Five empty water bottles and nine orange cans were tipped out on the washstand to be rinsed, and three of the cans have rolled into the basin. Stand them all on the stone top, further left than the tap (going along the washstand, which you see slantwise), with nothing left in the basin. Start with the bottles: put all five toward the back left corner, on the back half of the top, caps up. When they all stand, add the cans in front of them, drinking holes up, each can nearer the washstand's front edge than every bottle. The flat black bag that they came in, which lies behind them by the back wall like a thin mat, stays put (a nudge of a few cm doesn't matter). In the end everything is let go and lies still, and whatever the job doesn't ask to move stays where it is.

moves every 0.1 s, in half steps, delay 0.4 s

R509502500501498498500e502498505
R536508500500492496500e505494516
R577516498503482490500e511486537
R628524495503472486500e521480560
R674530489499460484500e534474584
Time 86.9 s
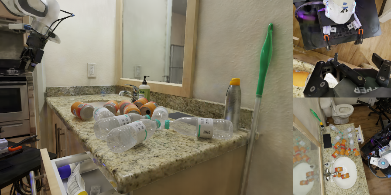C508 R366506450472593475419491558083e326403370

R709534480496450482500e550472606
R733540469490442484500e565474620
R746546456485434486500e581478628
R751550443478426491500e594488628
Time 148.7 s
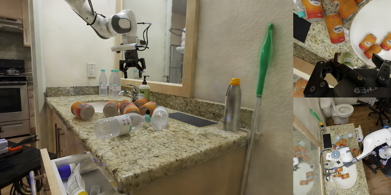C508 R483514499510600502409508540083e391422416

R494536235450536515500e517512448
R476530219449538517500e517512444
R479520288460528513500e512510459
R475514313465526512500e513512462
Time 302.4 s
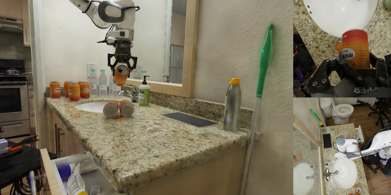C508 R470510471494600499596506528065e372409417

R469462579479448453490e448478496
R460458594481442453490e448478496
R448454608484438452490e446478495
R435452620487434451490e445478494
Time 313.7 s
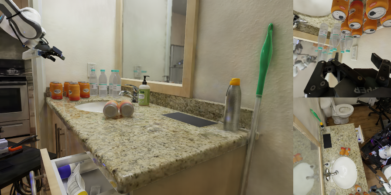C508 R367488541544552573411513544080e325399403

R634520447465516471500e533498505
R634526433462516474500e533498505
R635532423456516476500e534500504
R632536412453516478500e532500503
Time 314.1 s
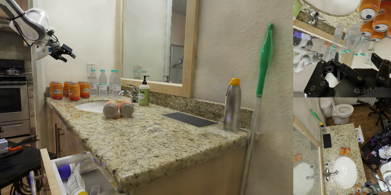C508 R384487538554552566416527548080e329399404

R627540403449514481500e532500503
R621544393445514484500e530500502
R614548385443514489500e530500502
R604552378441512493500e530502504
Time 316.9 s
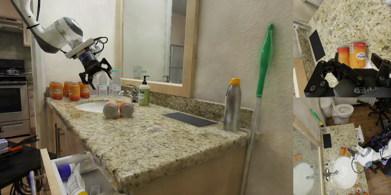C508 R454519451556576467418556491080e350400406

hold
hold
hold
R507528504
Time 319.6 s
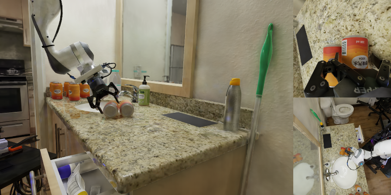C508 R463546451555576465417555489079e368410424

R495504502499500502460
R496502500499500502460
R496502500
R492490498
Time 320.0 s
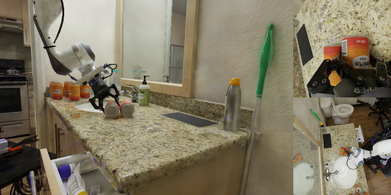C508 R465547451556576466418556490065e369411425

R487476498
R478452495500500500490
R467428490
R440410472509502491490
R412400453518504482490
R396404441524504479490
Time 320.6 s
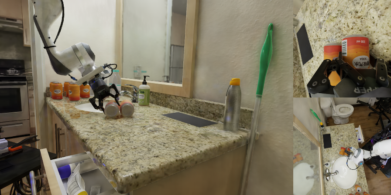C508 R464547452556576467418556490065e369410424

R394414440524504479490
R404428445523504480490
R424442455519502485490
R439452460515502488490
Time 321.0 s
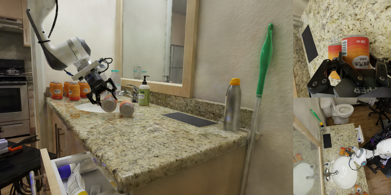C508 R460539452559575471421560493065e363406418

R450458466513502488490
R460462469510502489490
R465464471509502491490
R470466471507504490490
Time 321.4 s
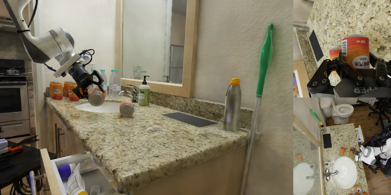C508 R449532447566572478426567501065e352400406

R471468472507504490490
R473470473507502490490
R475470474506502492490
R477472475504502491490
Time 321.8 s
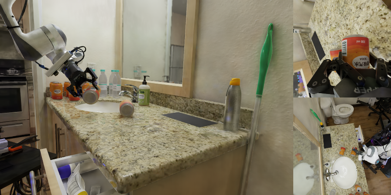C508 R444529445568571481428570504065e346399400

R482474478504502493490
R488478480503502495490
R491480482
R493482483
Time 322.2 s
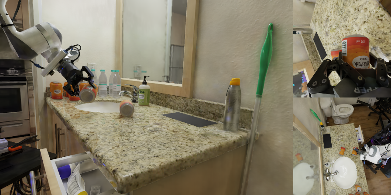C508 R441528444569570483430571507065e343398397

R493482483
R494484486
R494488490
R496492494
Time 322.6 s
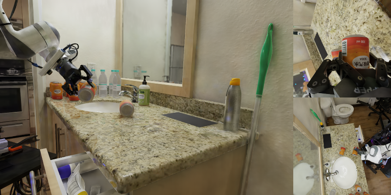C508 R440527443570569484431572508065e341398395

hold
hold
R503502504
R502504505
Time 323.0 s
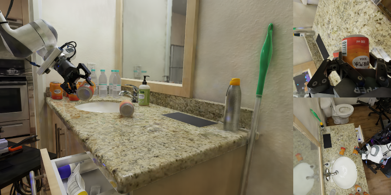C508 R439525441571568483432573509065e339398392

R502504505
R503504504
R504504502
R504504502
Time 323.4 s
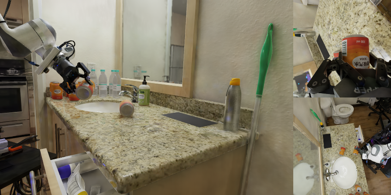C508 R439524440571568484432573510065e338398391

R504504502
R504504502
R504502502
R504500502
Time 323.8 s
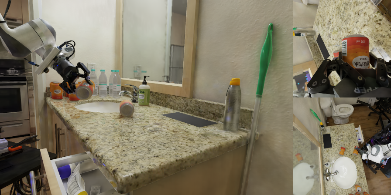C508 R439524441571568484432573509065e338398391

R504500504
R503498504
hold
hold
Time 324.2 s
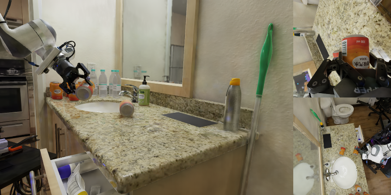C508 R439525441571568483432573509065e338398391

hold
hold
R499500502e499500502
R499500506501500498490e502500505
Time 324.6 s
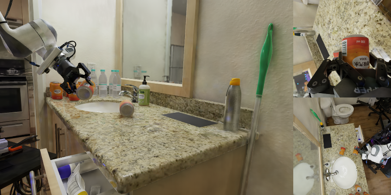C508 R439524441571568483432573508065e339398392

R498500513503500495490e501500512
R497500523504500491490e504500520
R496500534506502487490e504498529
R499502542511502483490e505500538
R499504551513502482490e509500545
R495508558517500479490e511500550
R491512567522500479490e513502554
R485516578525498481490e517504555
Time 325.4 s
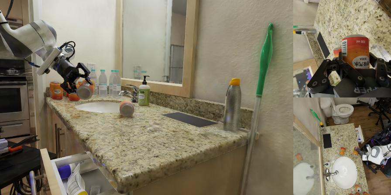C508 R438524445573566485434575509065e339398393

R478520588530496481490e519504556
R471522597535496484490e520506557
R462526606539494488490e523508556
R451530614545492491490e524510555
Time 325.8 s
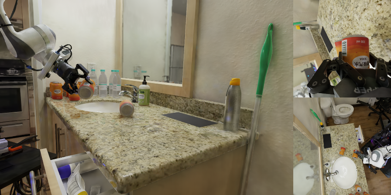C508 R436525454579560490441579514065e339398399

R441532618547490495490e528510552
R429532623552488499490e528512550
R418532627555488506490e530512547
R408528629557486511490e530512542
